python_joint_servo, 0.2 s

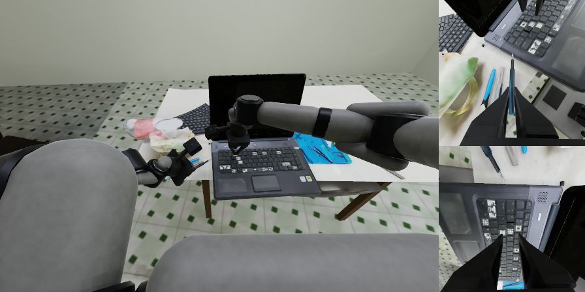R joints -53 19 -66 -94 -20 57 -74, 512 -1 72, 1 4 -100, 100 8 1, 28. L joints -13 77 -39 -133 34 27 -7, 446 152 47, 49 -47 -73, -79 -59 -16, 9. Torso joints 600. Base. Camera 64 59 551, 70 0 -72, 0 -100 0
right.servo_j([-0.932, 0.331, -1.145, -1.635, -0.351, 0.999, -1.292])
right.gripper.move(0.028)
left.servo_j([-0.219, 1.338, -0.683, -2.329, 0.585, 0.468, -0.122])
left.gripper.move(0.009)
torso.move(0.600)
base.move(0.000, 0.000, 0.000)

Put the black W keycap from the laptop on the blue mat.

right.servo_j([-0.932, 0.317, -1.155, -1.622, -0.355, 0.999, -1.292])
left.servo_j([-0.253, 1.337, -0.747, -2.293, 0.585, 0.436, -0.108])
left.gripper.move(0.001)
